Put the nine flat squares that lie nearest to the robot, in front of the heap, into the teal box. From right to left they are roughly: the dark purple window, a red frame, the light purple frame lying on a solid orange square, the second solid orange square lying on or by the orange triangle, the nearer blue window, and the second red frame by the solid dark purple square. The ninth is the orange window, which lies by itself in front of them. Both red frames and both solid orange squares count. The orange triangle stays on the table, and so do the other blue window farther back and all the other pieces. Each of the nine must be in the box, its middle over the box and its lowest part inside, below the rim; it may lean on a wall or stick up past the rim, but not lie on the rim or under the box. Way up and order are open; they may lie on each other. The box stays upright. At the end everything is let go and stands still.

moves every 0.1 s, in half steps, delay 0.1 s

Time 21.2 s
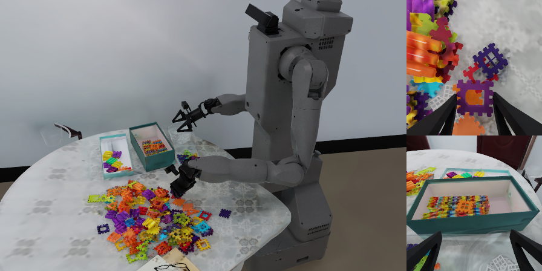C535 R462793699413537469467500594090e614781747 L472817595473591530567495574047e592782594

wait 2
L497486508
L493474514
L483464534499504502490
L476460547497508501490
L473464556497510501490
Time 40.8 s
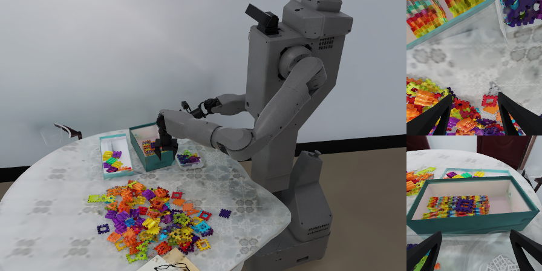C535 R462793699413537469467500594090e614781747 L458800631502600491600498498061e540733568

L527528438490508498500
L525530437492506499500
L525530437492506499500
L527532438492506497500e526492469
L528532440492506497500e527494472
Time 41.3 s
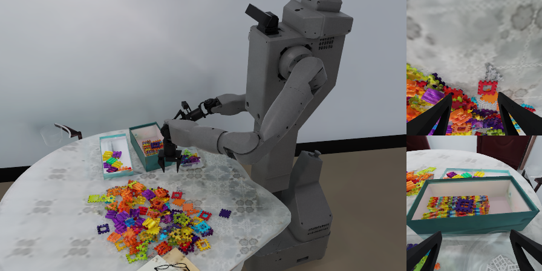C535 R462793699413537469467500594090e614781747 L463806618501599484600498492061e546732561

L518518464494502498500
L514514469496502501500
L512518468
L516520468496504499500
L516518474
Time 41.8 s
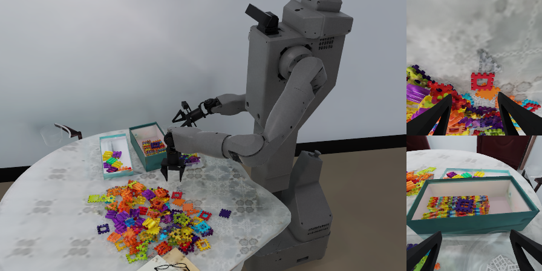C535 R462793699413537469467500594090e614781747 L467812608501598480599497489061e550732557

L511518483
L507518486
L507518488
L509516488e515516499
L506510489e513516500
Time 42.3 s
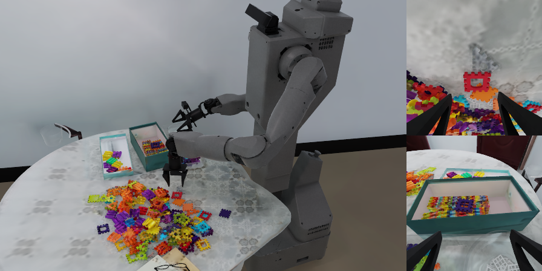C535 R462793699413537469467500594090e614781747 L469816605501598479599496488061e553733556

L507516494
L505516498
L503516497
L503516497
L503510499
